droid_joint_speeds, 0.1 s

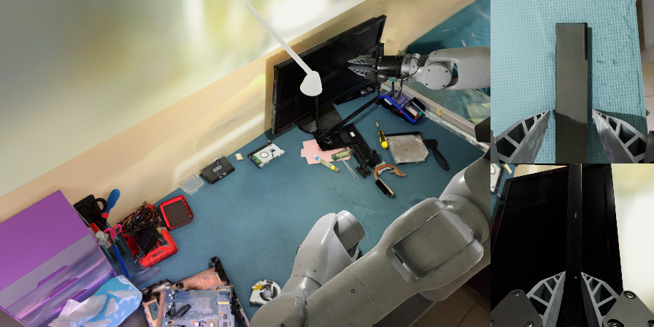R joints 11 -20 -34 -99 5 -5 -12, 575 -212 284, 83 51 -22, 24 3 97, 16. L joints 79 -14 -28 -136 -2 51 -35, 167 172 14, 6 -19 -98, -100 -3 -5, 49. Camera -87 632 1063, 52 -35 -78, -56 -83 0

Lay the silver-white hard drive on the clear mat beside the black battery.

[0.00, 0.00, 0.00, 0.00, 0.00, 0.00, 0.00, 1.00, -0.08, 0.23, -0.17, -0.28, -0.21, 0.09, -0.12, 0.36]
